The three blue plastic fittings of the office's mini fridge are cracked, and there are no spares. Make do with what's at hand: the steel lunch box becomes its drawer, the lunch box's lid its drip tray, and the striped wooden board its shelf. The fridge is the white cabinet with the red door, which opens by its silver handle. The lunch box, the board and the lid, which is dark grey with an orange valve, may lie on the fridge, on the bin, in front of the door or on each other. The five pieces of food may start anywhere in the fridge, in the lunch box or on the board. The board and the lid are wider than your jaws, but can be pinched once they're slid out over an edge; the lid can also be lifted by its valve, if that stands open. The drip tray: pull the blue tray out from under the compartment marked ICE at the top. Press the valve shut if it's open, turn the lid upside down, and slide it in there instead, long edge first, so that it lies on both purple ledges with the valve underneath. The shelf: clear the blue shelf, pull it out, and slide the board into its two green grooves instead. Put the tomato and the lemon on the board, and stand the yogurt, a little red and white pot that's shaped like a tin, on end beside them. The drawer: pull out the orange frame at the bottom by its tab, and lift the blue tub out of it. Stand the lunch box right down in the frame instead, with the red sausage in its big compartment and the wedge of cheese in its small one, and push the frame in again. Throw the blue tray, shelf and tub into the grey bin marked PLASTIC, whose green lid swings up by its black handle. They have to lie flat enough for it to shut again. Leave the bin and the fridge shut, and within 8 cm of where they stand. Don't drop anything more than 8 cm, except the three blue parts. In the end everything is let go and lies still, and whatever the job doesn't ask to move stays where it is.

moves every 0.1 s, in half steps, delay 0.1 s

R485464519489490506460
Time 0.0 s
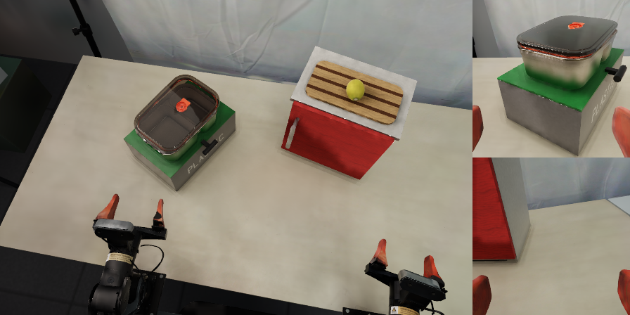C565 R599696290533523592594504466100 L443692321512518598599505487099

R470428537480480511460
R457400562474474514461
R454394577472474515480
R456418578474478512492
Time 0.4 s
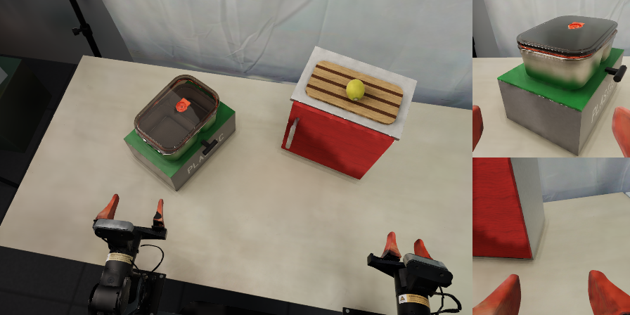C565 R594683298520538590597506476047 L443692321512518598599505487099

R458440576477482510500
R461454571479486508500
R475470547486492502500
R474474549488494500500
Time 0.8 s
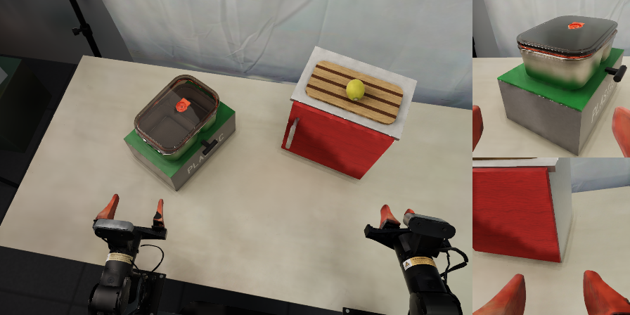C565 R588674310509549586598510484046 L443692321512518598599505487099

R467476556488492498500
R459472570486490500500
R472476549490494500500
R468482550489494498500
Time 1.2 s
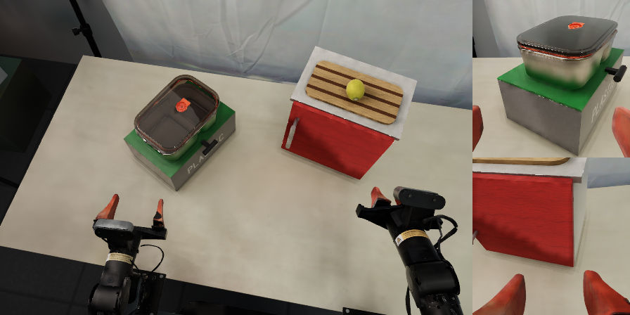C565 R583671319505556583599509488046 L443692321512518598599505487099

R458488555488494498500
R450486567488492498500
R465488548491494497500
R461494547493494497500
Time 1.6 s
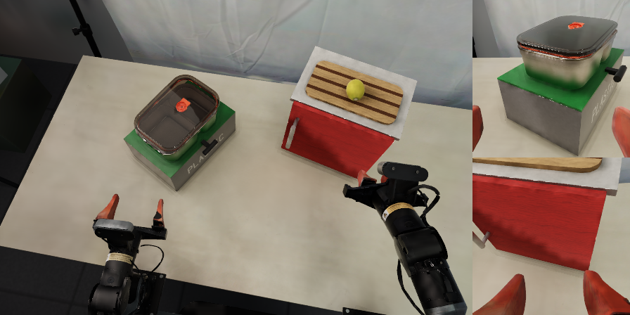C565 R576671328502562578599509491046 L443692321512518598599505487099

R454496550491494495500
R443498562491494495500
R460498543493496497500
R458502539493498497500
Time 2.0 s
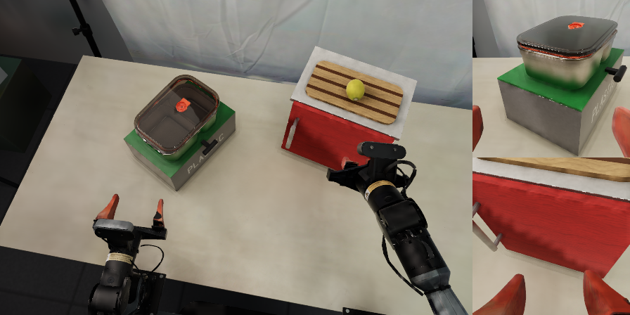C565 R568672336500566575600507494046 L443692321512518598599505487099

R449504545493496495500
R436506555493496495500
R456504538495496495500
R455508534495498495500
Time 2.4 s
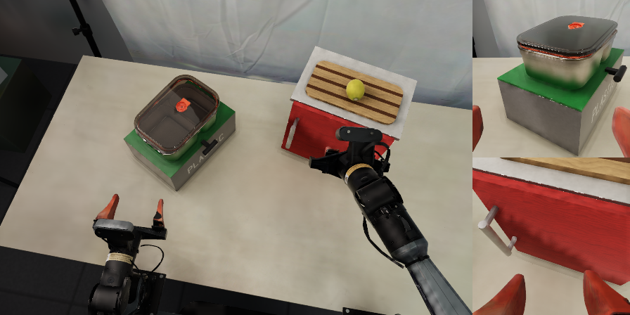C565 R559674344499570572600505496046 L443692321512518598599505487099

R447512537495496495500
R438514543495496495500
R453510532495498495500
R460508525
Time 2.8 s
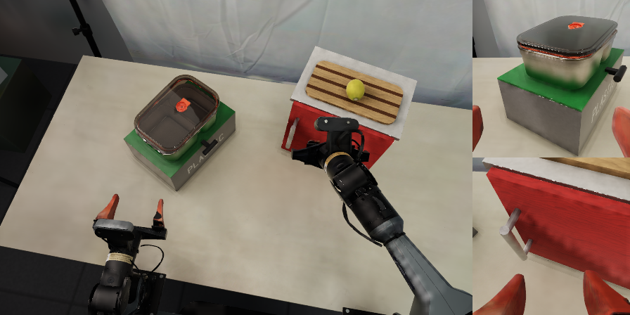C565 R551677349499573569600503498046 L443692321512518598599505487099

R465508520499498496500
R466508518499498496500
R470506517
R476502514
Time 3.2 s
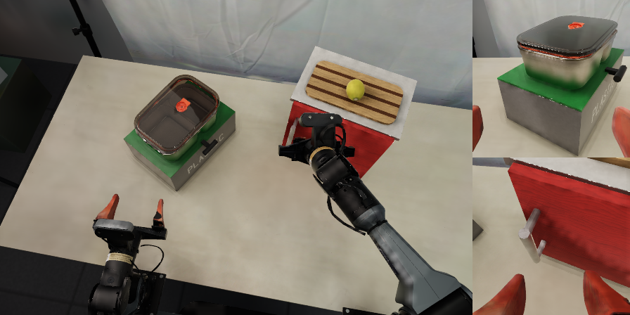C565 R545679352500574567600502499046 L443692321512518598599505487099

R480500511499500496500
R484500511
R484500511
R486500510
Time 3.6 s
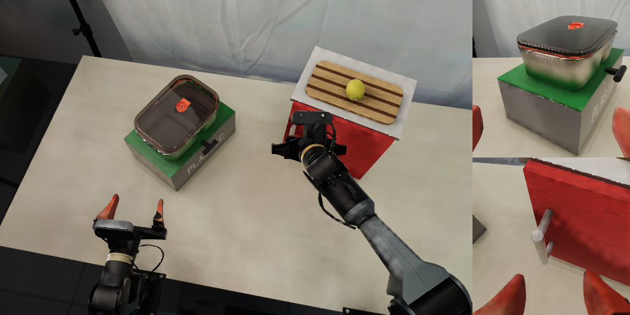C565 R542681353500575567600501499046 L443692321512518598599505487099

R486498510501498496500
R489496508
R495494505
R498492502
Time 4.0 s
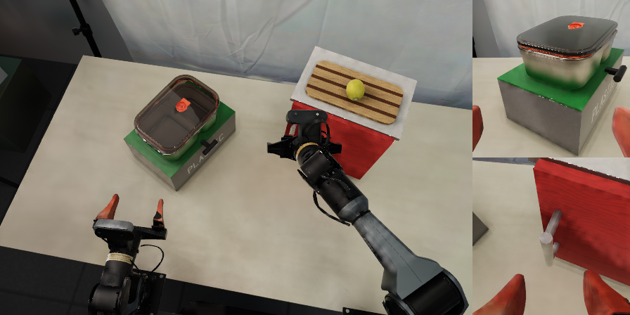C565 R540682354500575566600500499046 L443692321512518598599505487099

R498492502
R498492502
R498492502
R498494502
hold
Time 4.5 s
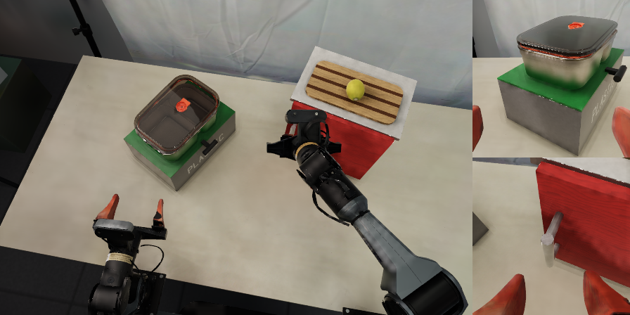C565 R540681354501574567600499500046 L443692321512518598599505487099

hold
hold
hold
R497522521
R496542539
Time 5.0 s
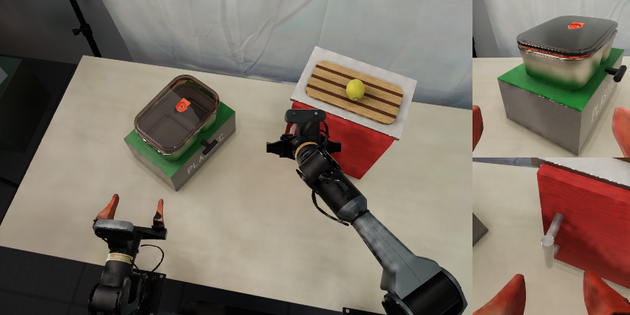C565 R540681355501574567600499500046 L443692321512518598599505487099

R494552550
R497542545
R501530540
R502522536505502503500
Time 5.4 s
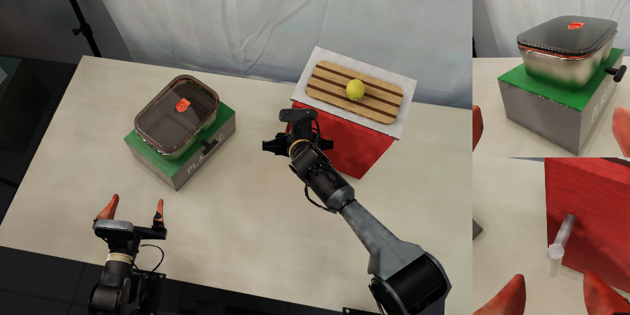C565 R539690361502576565600497500046 L443692321512518598599505487099

R501518532505502503500
R503516528
R502512524
R504510522
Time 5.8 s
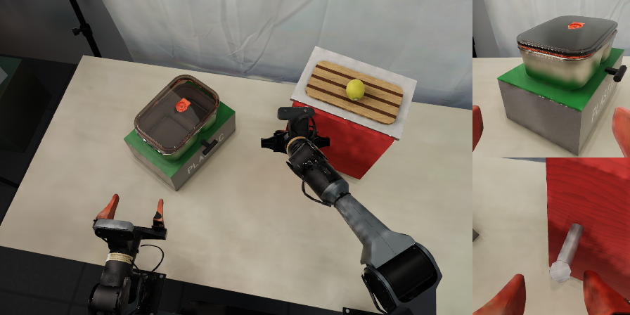C565 R538694365502575566600497500046 L443692321512518598599505487099

R503508520
R503508520
R503508520
R505504517
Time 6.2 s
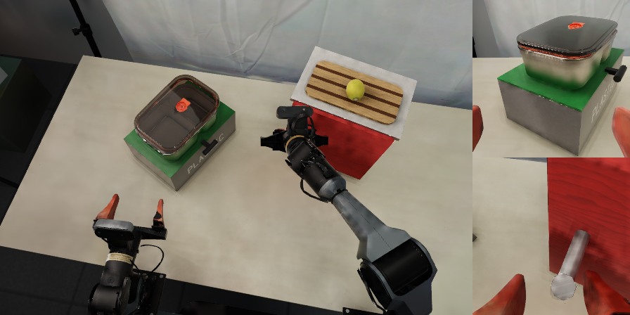C565 R538697367502575566600498500046 L443692321512518598599505487099

R504500512
R504496510
R503494508
R503494508
R503494506
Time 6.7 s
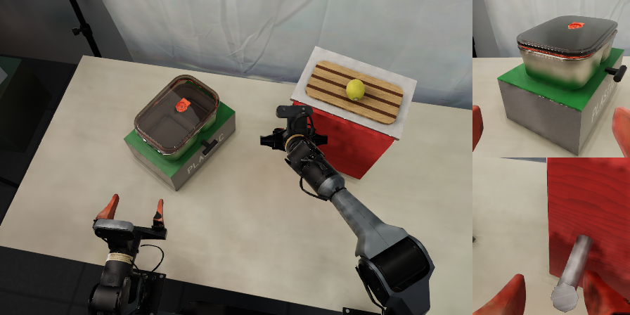C565 R538697368502575566600498500046 L443692321512518598599505487099

R503496506
R503498504
hold
hold
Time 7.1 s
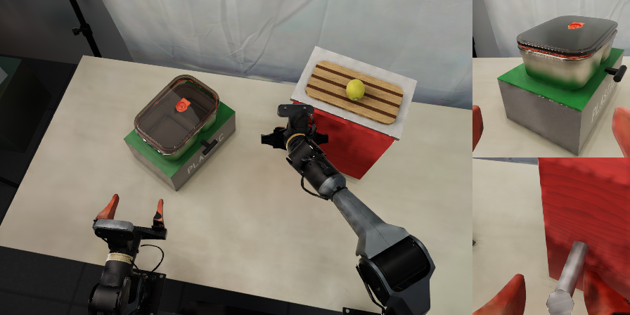C565 R539697368501574567600499499046 L443692321512518598599505487099

hold
R500500498500500502495
R500500498500500502495
R500500498498500500493
R502500498498500500493
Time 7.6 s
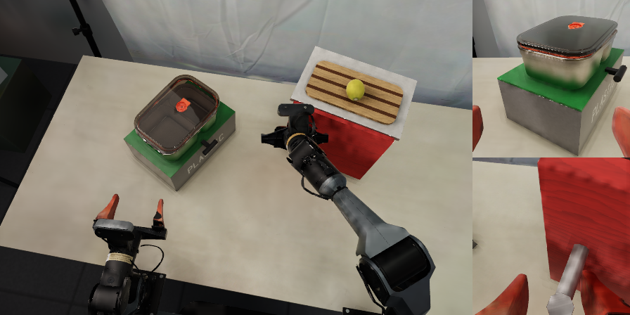C565 R539697369501574567600499500039 L443692321512518598599505487099

R502500498498500500493
R502500498498500500493
R502500498500500498493
R502500498500500498493
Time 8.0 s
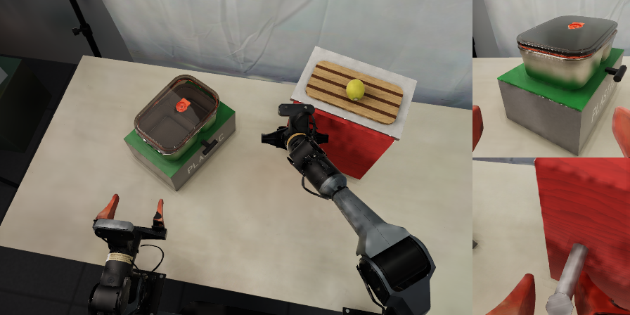C565 R539697369500574567600500499028 L443692321512518598599505487099

R502500498500500500493
R500500498500500500493
R500500500500500500493
R500500500500500500493
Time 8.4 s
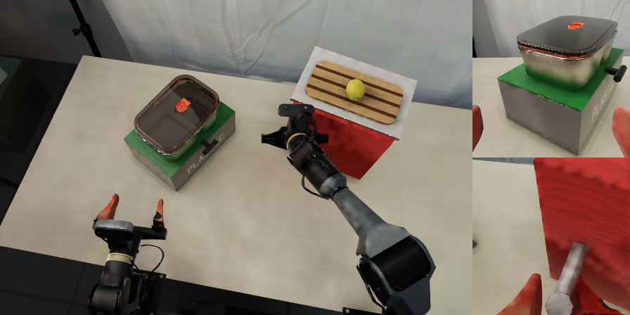C565 R539697369501574567600500499018 L443692321512518598599505487099

R500500498500500500493
R500500498500500500494
R498500498500500500495
R498500498500500500495
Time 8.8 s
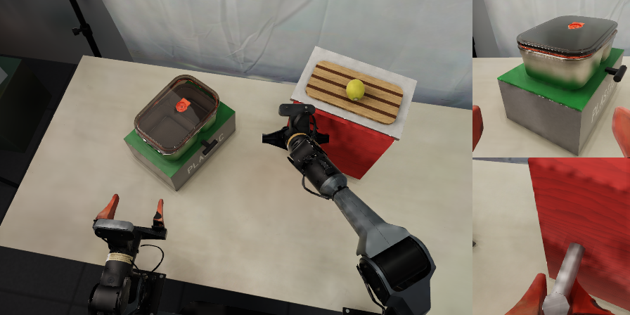C565 R539697369501575567600500499013 L443692321512518598599505487099

R498500498500500500495
R491500471500496500506
R486502441500492500500
R490502439500492500500
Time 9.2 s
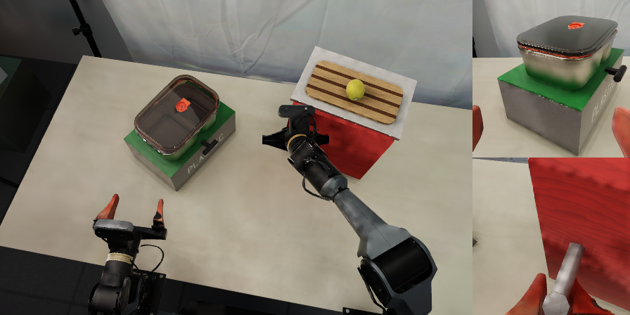C565 R538697365499574567600499502013 L443692321512518598599505487099

R493502432498494500500
R494502426498494500500
R497502436498496500500
R503502433500494500500
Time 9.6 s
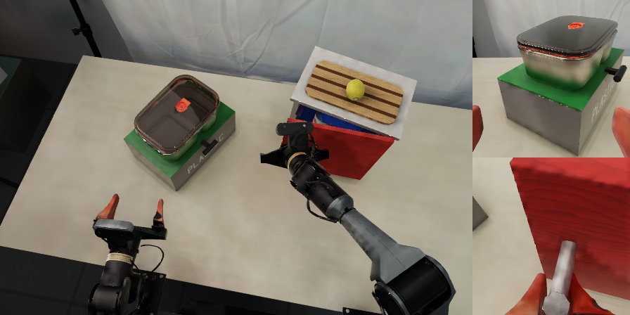C565 R537697353496575566600499507013 L443692321512518598599505487099

R506502436500494500500
R508502438500494500500
R507502458
R507502466
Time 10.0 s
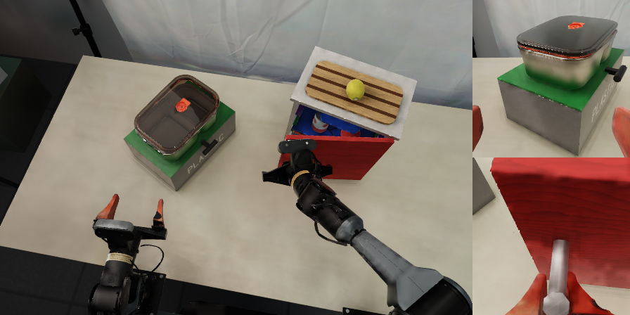C565 R538697344493575566599499511012 L443692321512518598599505487099

R507502470500498500500
R509502470
R508502472498498500500
R508502476
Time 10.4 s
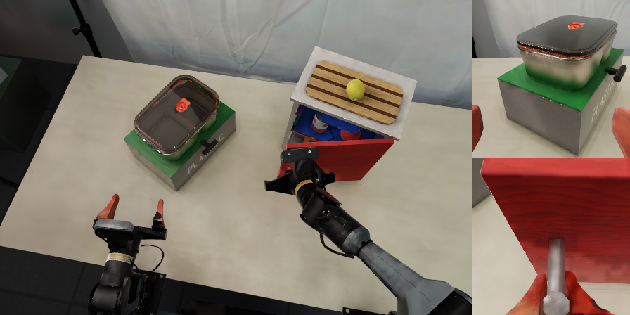C565 R538697339492574566599499513012 L443692321512518598599505487099

R507502481498498500500
R507502481
R505502481
R505502481
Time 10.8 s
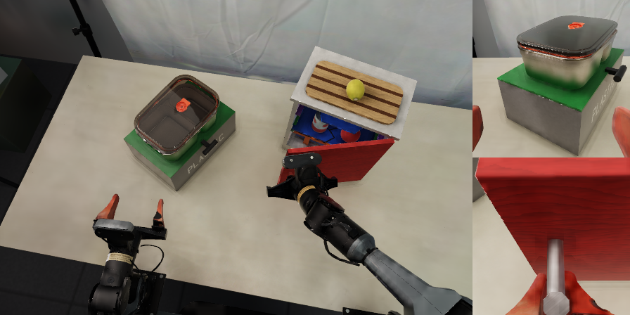C565 R539697336491574566599499515012 L443692321512518598599505487099

R504502487
R503502493
R503502495
R503502495
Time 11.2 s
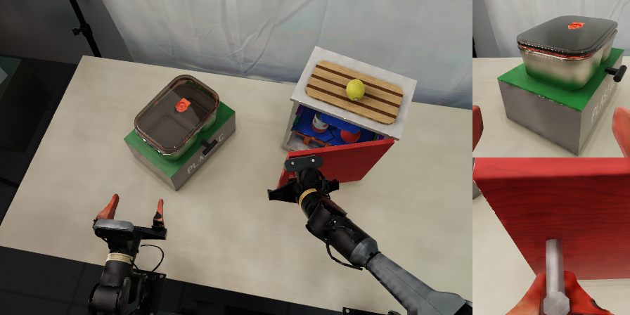C565 R539697335491574566599499515012 L443692321512518598599505487099

R501502496
R502502498
hold
R502500498500502500521 L500500500500500500460
R502500498500500500521 L500500500500500500460
R500500500500498500512 L500500500500500500460
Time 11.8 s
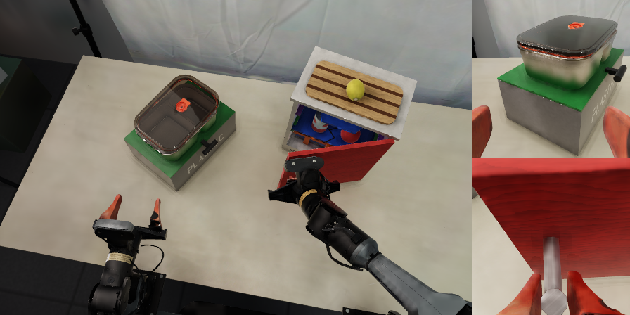C565 R540697334492575566599500512032 L443692321512518598599505487066

L500500500500500500460
L500500500500500500460
R496500503 L500500500500500500463
R496500503 L500500500500500500479
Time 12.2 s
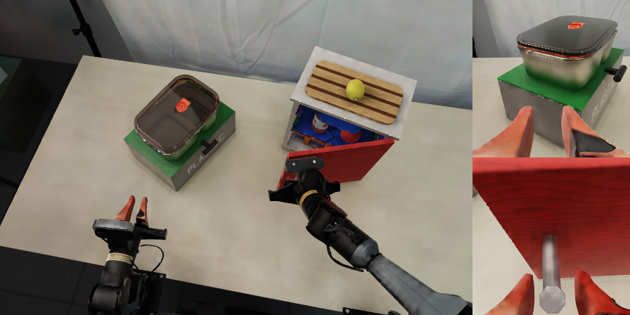C565 R540697334492575566599499514032 L443692321512518598599505487004

R496500501
hold
hold
hold
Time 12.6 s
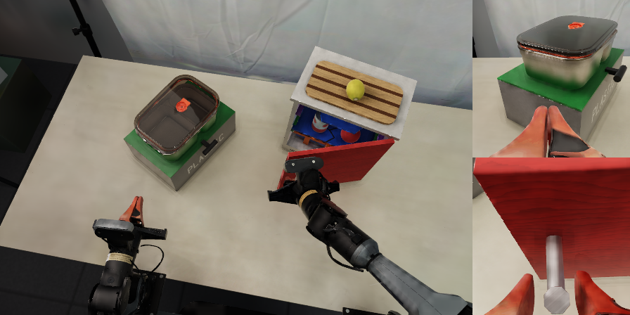C565 R539697334491575566599500515032 L443692321512518598599505487000

R505464479502502502500 L506464511488502498500
R507426458505502503500 L510428525475502496500
R512390460511502508500 L515402544467502497500
R512370472516500514500 L517402556465502496500
R513364482519500515500 L519420568465500496500
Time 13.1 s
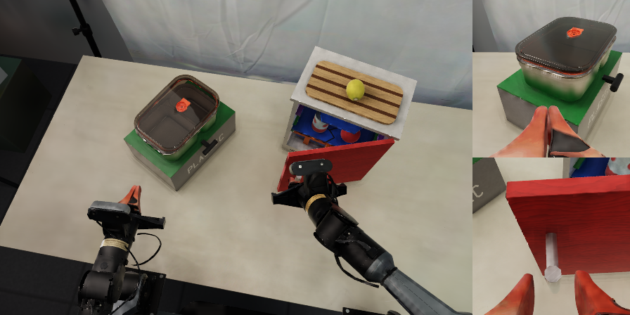C565 R541682329487570570599504514032 L444678326513532594599503486000

R515364483519500515500 L520434574465500494500
R518390509510504509500 L520450574469498495500
R520414537503508504500 L520460572471496497500
R517446544496508499500 L516474558477496498500
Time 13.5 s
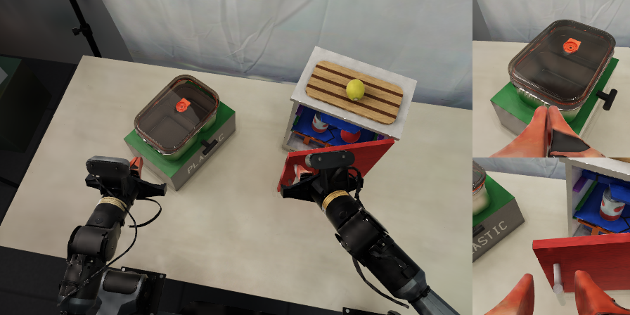C565 R542662330483563576598510514032 L448668338514548587599498486000

R513492555489508494500 L513482553480496499500
R511526565484508490500 L513486553482498499500
R512542575482508489500 L515486554482498499500
R514548575480508489500 L515490556484496499500
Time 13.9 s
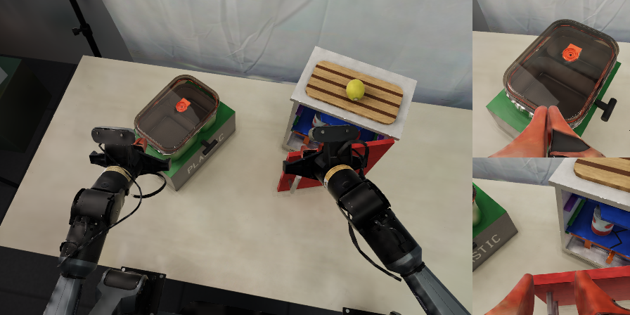C565 R543662340488568572599507510032 L449664347512557581599497488000

R516550572480508489500 L515492556484496501500
R518550570482508491500 L515496554484496501500
R521554567482508491500 L515502552484496501500
R525556565483508493500 L514502550486496500500
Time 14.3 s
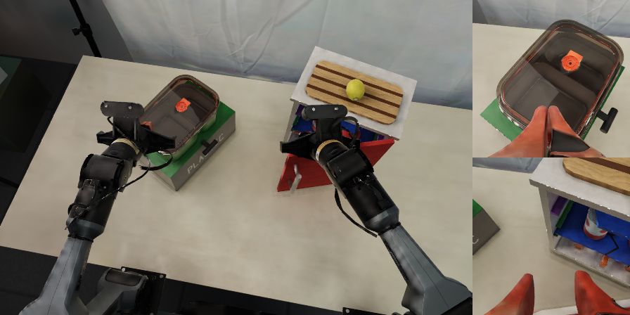C565 R545671352494575566600503505032 L452664357510564576599496490000

R527558563483508493500 L516504548486496500500
R530554521485508494500 L517508554484496501500
R531550481485510496500 L518510558482494501500
R525532441489514498500 L517512552484494503500
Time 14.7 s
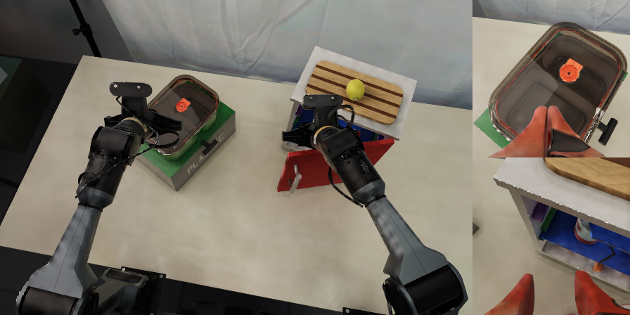C565 R549681357499581558600499502032 L454665366508571570600495493000

R520514422496518501500 L515514544488494502500
R518512410496524499500 L512514538490496502500
R521514405494524499500 L512514535490496502500
R527516404492524499500 L511512533490496502500
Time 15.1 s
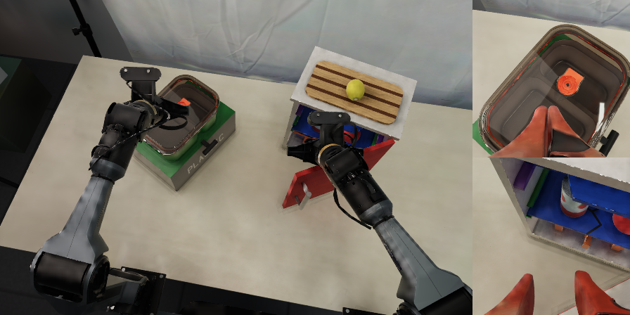C565 R551680346503580560600501493033 L456668373506575566600496495000

R533518403492524499500 L511512531490496502500
R543522406491524497500 L511514529492496501500
R552522408491524497500 L510514527492496501500
R558522411489526498500 L510514525494496501500
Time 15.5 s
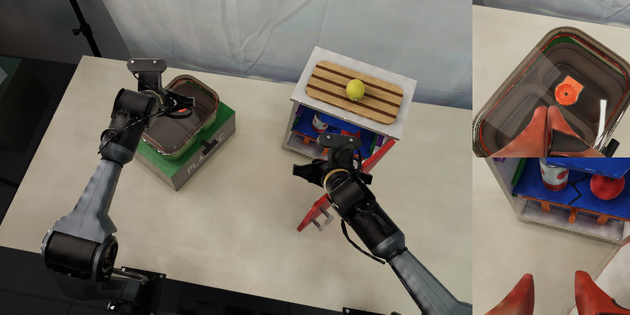C565 R556679332508579560599502484033 L458670378504578562600497497000

R567522416489526498500 L508514523494496501500
R574522421489524496500 L508512521494496501500
R579520426491524495500 L509512519494496501500
R587518435491524495500 L509512517494498501500
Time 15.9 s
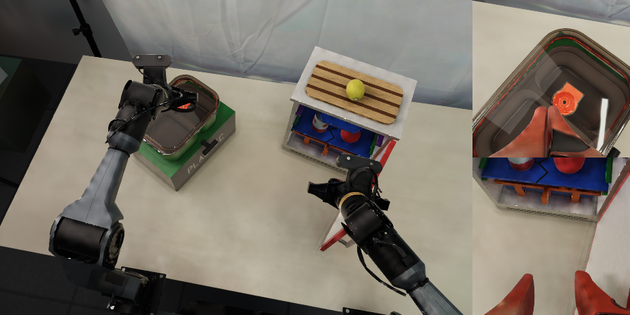C565 R564680321513581558597503475033 L459672381503580560600497499000

R596516442493524495500 L509510515
R596514446493524495500 L507510515496498501500
R598514454491522495500 L506508513
R597514460491522495500 L506506511496498501500
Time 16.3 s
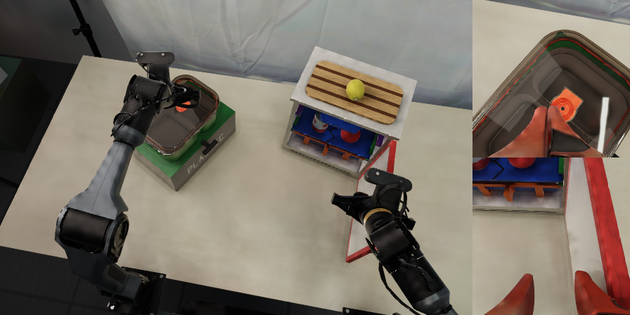C565 R578681314520580556593503463033 L460674384502581558600498500000

R590512467491520495500 L506504509
R568510473493516497500 L505502505
R558508482493512497500 L505502503
R551506488496512499500 L503502504
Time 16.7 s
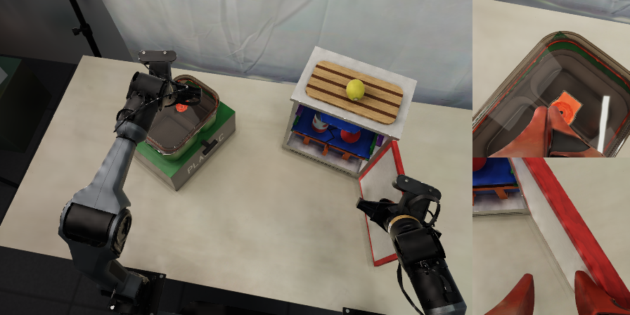C565 R590682310525582552589501455032 L460675385502582557600498500000

R547504492498510498500 L503502504
R541504493498510498500
R536504494497508496500
R530504495497506496500
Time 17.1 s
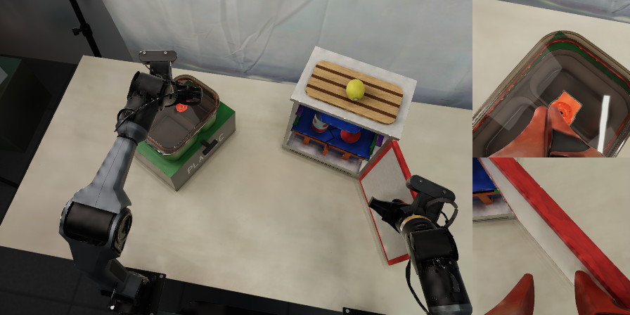C565 R596682309527582550587501451032 L460675385502582557600498500000

R528502495497506496500 L502500502498498500500
R528502495498506498500
R528504495498506498500
R524504498498506498500
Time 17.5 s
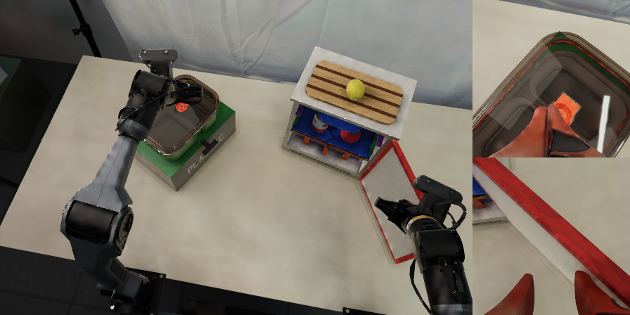C565 R599682309528582550586501449033 L461675385501582557600498501000

R518502497
R514504498
R510504498
R510502498
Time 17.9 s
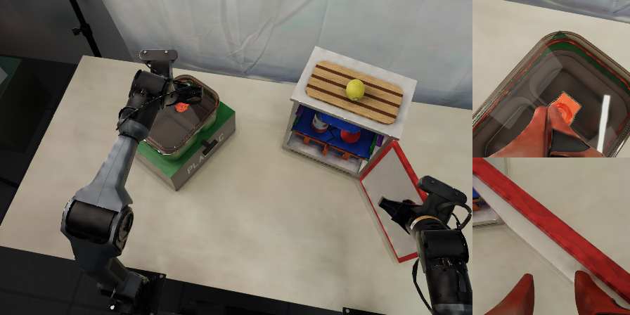C565 R600682309529582549586501449033 L461675385501582557600498501000

R508504499
R508504499
R508502499
R506502499
R506502499
hold
